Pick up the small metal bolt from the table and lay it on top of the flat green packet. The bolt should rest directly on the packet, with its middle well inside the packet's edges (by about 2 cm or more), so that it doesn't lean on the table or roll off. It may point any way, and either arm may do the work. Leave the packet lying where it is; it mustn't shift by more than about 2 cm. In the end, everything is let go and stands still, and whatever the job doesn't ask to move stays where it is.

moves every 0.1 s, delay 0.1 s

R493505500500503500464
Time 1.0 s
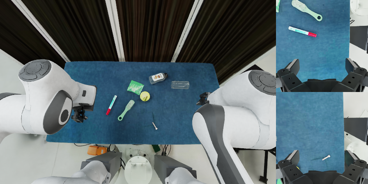C570 R571649280500600498493498400085e563563163 L443650286500600497496497400085e437564170

R487509499500507500464
R473520498500514500466
R460530497500519500482
R447543495500522500500
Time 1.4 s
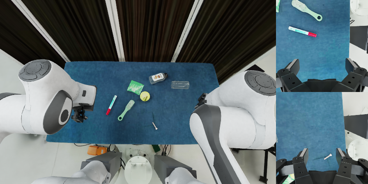C570 R568650280500600498485498401051e562563163 L443650286500600497496497400085e437564170

R440551493500523500500
R439558493499523500500
R441561493499524501500
R446565494499524501500
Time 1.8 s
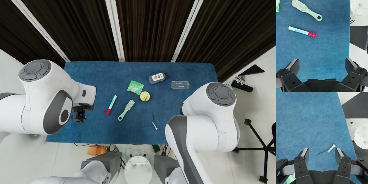C570 R551662279501600500463501407050e559562165 L443650286500600497496497400085e437564170

R449568495498524501500
R454572495498524501500
R458576495497524502500
R466575495497524502500
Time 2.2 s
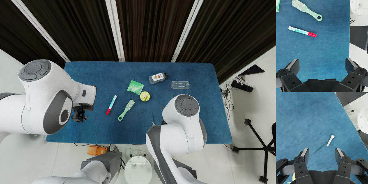C570 R537680278502600502443503418050e557559175 L443650286500600497496497400085e437564170

R473574495497525503500
R481565496497525503500
R489558497497525502500
R495545498497521502500
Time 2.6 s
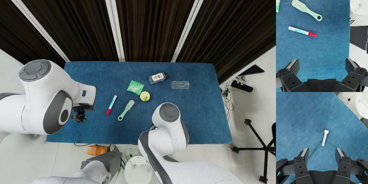C570 R529698277501600502425502434050e554556195 L443650286500600497496497400085e437564170

R498535499497517501500
R498522499498511501500
R498513500498506500500
R497507501499503500500
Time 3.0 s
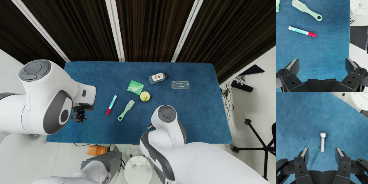C570 R529707276500600500415500447050e554556208 L443650286500600497496497400085e437564170

R496504501
R497504501
R497504500
R498504500
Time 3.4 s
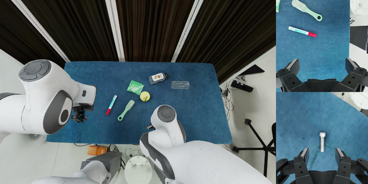C570 R529708276500600501414501449050e554557209 L443650286500600497496497400085e437564170

R498504500
R499504501
R499503501
hold
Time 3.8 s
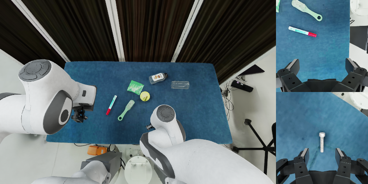C570 R528709276500600500414500449050e554557211 L443650286500600497496497400085e437564170

hold
hold
hold
R501498499
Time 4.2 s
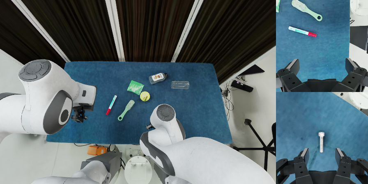C570 R528709276500600500414500449050e554557212 L443650286500600497496497400085e437564170

R501498499
R501498499
R501498499
R501498499
R501498499
R501498499
R501498499
R501498499
R501498499
R501498499
R501506499
R502513498
R502521498500501500491
R502528497499501501491
R501532497498502502489
R500533497497502504500
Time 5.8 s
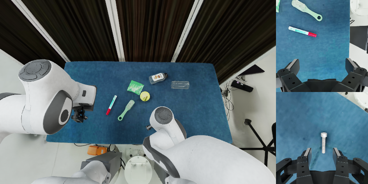C570 R529711276503600503415504448041e555557215 L443650286500600497496497400085e437564170

R498529497497502504500
R495525498497502504500
R492519500497501503500
R491515502497501502500
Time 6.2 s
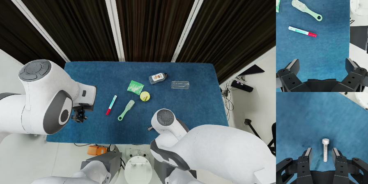C570 R531717275502600502414503449038e558559224 L443650286500600497496497400085e437564170

R492512503
R493510503
R495510503
R496510502
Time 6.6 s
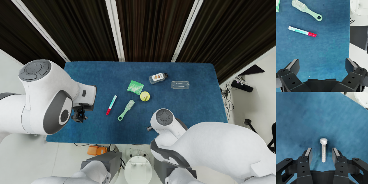C570 R530718275502600501414502449038e558560226 L443650286500600497496497400085e437564170

R496510502
R496510501
R496508501
R497505500
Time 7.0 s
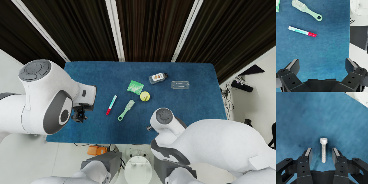C570 R529720276501600500413501450038e559561228 L443650286500600497496497400085e437564170

R498502500
hold
R501497500
R501497500
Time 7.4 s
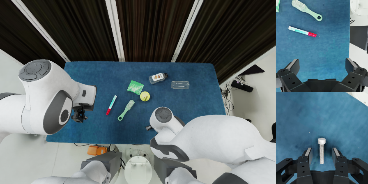C570 R529721276500600498413499450038e559562231 L443650286500600497496497400085e437564170

R501497500
R501497500502500500462
R501497500502500500462
R501497500501499500463
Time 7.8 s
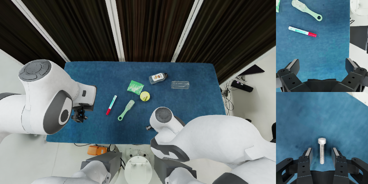C570 R529721276500600499413500451030e559562231 L443650286500600497496497400085e437564170

R496495495500499501478
R500496496500500500493
R501496497500500500492
R503496497500500500492
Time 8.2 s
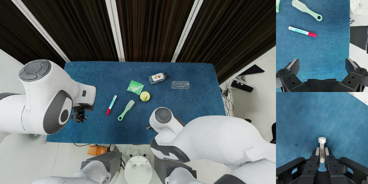C570 R528721276500600500414500450008e559562231 L443650286500600497496497400085e437564170

R503496498
R503496498
R503496498
R503496498
R504489498
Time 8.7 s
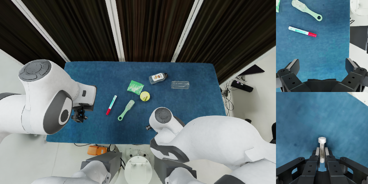C570 R528721276500600499413499450008e559562230 L443650286500600497496497400085e437564170

R505482498
R505466500
R506452502502498497492
R502439514503497496492
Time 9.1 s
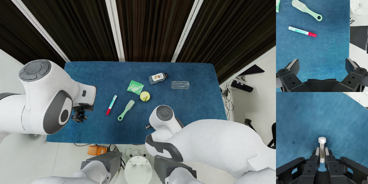C570 R526717276496600497413495451008e558560225 L443650286500600497496497400085e437564170

R498430526504496495492
R488438545504496495492
R477451558503496497494
R467471567501496499493
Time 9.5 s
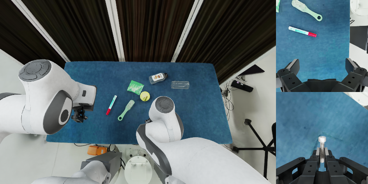C570 R525700284500600500415500448006e553557209 L443650286500600497496497400085e437564170

R465489572499497500495
R463503575497498501495
R461511577496499502494
R461515579495499503493
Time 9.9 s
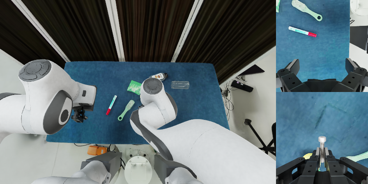C570 R515692303502600504418504443008e555558217 L443650286500600497496497400085e437564170

R462515581496499502493
R463520580497499500493
R463524579498499498493
R467536568499499497493
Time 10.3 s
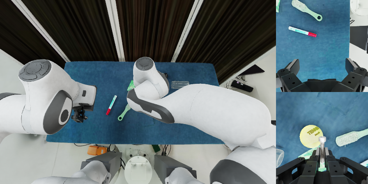C570 R504694324498600501419498441008e560567240 L443650286500600497496497400085e437564170

R473546558499498497493
R482553542499498497493
R490554530500498496493
R497546521501499496493
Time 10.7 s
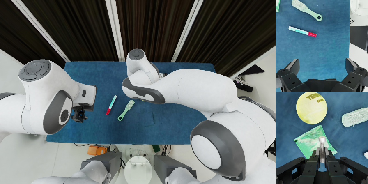C570 R496705338496600498421496439008e558580257 L443650286500600497496497400085e437564170

R499537516502499496493
R500525514503499496493
R500517512504500496493
R500511511504500496493
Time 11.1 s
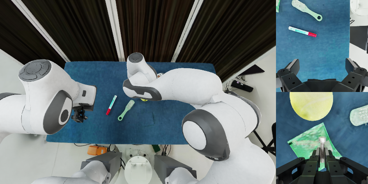C570 R495716340496600496422495438008e556588263 L443650286500600497496497400085e437564170

R500509511504500496493
R501507510504500496493
R501507510504500496493
R501507510503500496493
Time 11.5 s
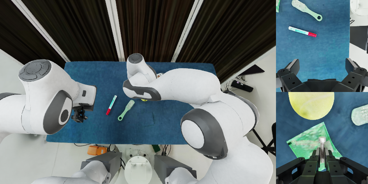C570 R495717340496600497422495437008e556589264 L443650286500600497496497400085e437564170

R501507510503500496493
R501506510503500496493
R501506509503500496493
R500506508503501496493
R499504505502501498493
R499502503
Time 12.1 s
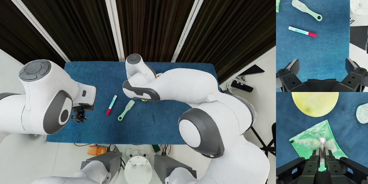C570 R495718342499600499422499437008e555590264 L443650286500600497496497400085e437564170

hold
R502499501
R502499500
hold
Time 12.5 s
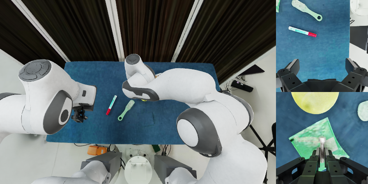C570 R495719343500600500422500438008e554590264 L443650286500600497496497400085e437564170

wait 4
R501499498
R501499498
R501499498
R501499498
R501499498
R500499498
R500499498
R500499498
R500500498500500500525
R500500498500500500525
R500500499500500499525
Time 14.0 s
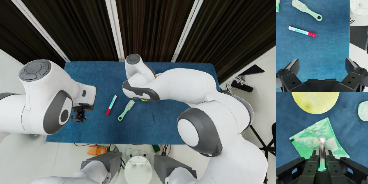C570 R495719343500600500422500438013e554590265 L443650286500600497496497400085e437564170

R501499499500500499514
hold
hold
hold
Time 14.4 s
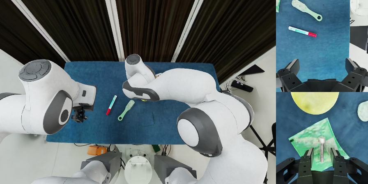C570 R495719343500600500422500438033e554590264 L443650286500600497496497400085e437564170

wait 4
R501490499
R501482499
R500463499
R499447498
R499436497
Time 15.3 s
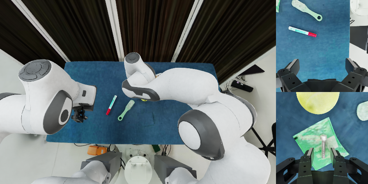C570 R495714343501600501422502438033e554587262 L443650286500600497496497400085e437564170

R499432495498500502500
R500452494497499503500
R500474493497499503500
R500495493496499504500
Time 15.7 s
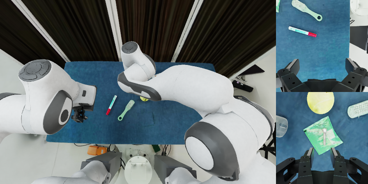C570 R495695344503600503421505439033e555579255 L443650286500600497496497400085e437564170

R498506494496498504500
R497508495496498504500
R496506498496498505500
R495504500497499504500
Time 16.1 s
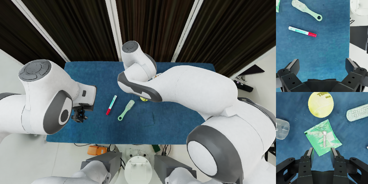C570 R496694342503600502421504438033e555578254 L443650286500600497496497400085e437564170

R495503502498499503500
R495502503
R495501503
R495500504
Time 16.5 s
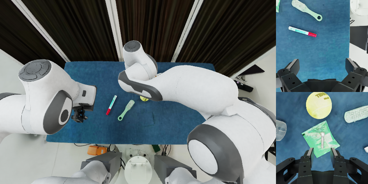C570 R496695341501600499422500437033e555578254 L443650286500600497496497400085e437564170

R497500505
R498500504
R500500503
hold
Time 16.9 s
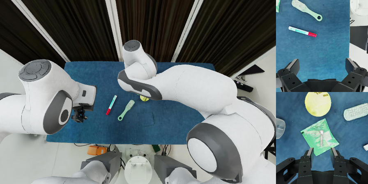C570 R495695342500600499422500437033e555579255 L443650286500600497496497400085e437564170

hold
hold
hold
hold
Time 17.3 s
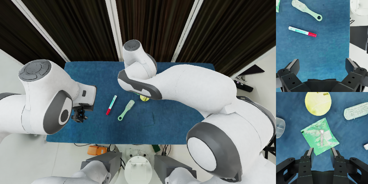C570 R495695343500600499422499437033e555579255 L443650286500600497496497400085e437564170

hold
hold
hold
hold
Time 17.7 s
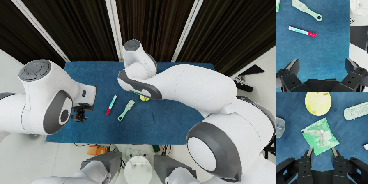C570 R495695343500600499422499437033e555579255 L443650286500600497496497400085e437564170

hold
hold
hold
hold
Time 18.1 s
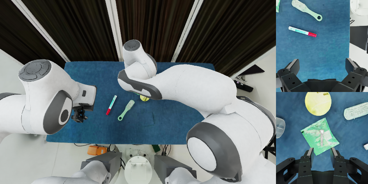C570 R495695343500600499422499437033e555579255 L443650286500600497496497400085e437564170

hold
hold
hold
hold
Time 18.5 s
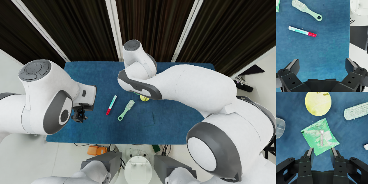C570 R495695343500600499422499437033e555579255 L443650286500600497496497400085e437564170

done
